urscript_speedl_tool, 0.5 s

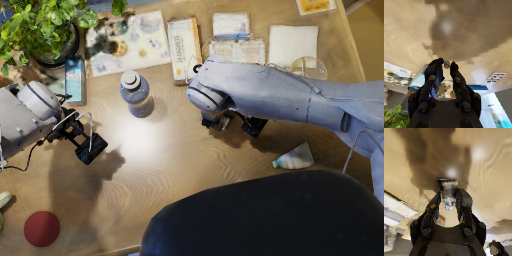R 66 1037 199, 11 99 -8, -54 -1 -84, 36. L -306 1011 160, 2 100 0, -68 2 -73, 14. Camera 1059, 0 99 16, 100 0 0

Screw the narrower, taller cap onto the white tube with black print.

speedl(in_tool([0.022, 0.002, -0.034, -0.02, -0.22, -0.09]), a=5) # right
rq_move(202) # right
speedl(in_tool([0.106, -0.046, -0.041, 0.08, 0.14, -0.30]), a=5) # left
rq_move(255) # left
